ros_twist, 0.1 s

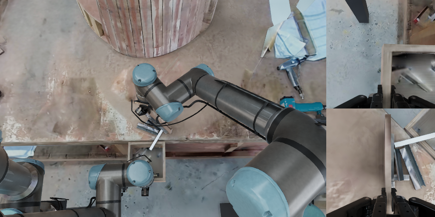R 437 39 62, 0 1 -100, -70 72 0, 10. L 154 55 -22, 1 0 -100, 100 -1 1, 14. Camera 72 -12 1003, 37 -1 -93, -2 -100 0

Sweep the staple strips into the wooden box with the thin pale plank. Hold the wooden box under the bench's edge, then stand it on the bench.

right_twist: {linear: {x: -0.055, y: 0.066, z: 0.000}, angular: {x: 0.00, y: 0.00, z: 0.00}}
right_gripper: {position: 0.000}
left_twist: {linear: {x: -0.002, y: 0.013, z: 0.000}, angular: {x: 0.00, y: 0.00, z: 0.00}}
left_gripper: {position: 0.000}
